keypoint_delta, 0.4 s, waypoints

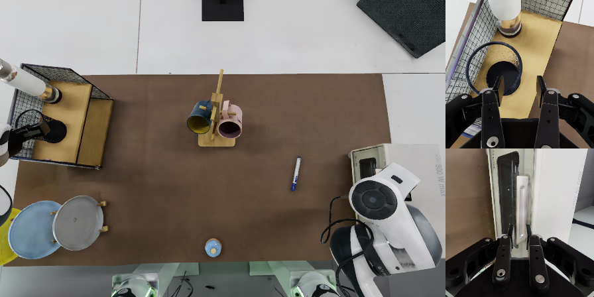R 496 655 -44, 62 79 -2, 79 -62 1, 21. L -537 596 154, -16 83 53, 97 2 25, 45. Camera 882, 1 99 15, 100 -1 0

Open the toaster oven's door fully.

R509520492502500505508492504 L501497495496497503506500503
